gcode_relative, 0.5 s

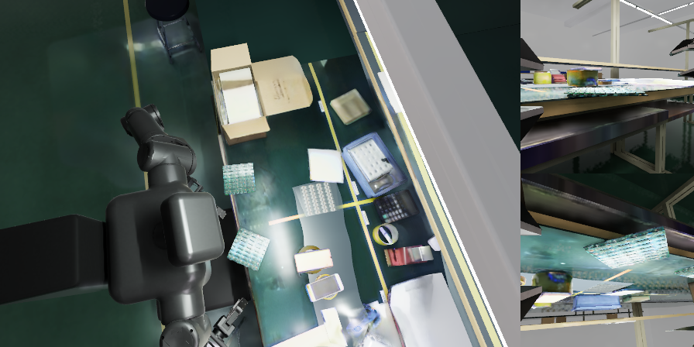R 102 -224 69, 74 58 -34, 33 13 94, 49. L 84 132 21, 69 -72 -6, -5 4 -100, 36. Camera 197 -114 1213, 7 31 -95, 98 -22 0

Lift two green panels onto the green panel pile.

T1 G91 G1 X-2.7 Y-39.3 Z6.4 A2.0 B1.1 C-12.0 S56.1
T2 G91 G1 X0.6 Y-51.6 Z-7.4 A-2.0 B-2.1 C-1.5 S36.6
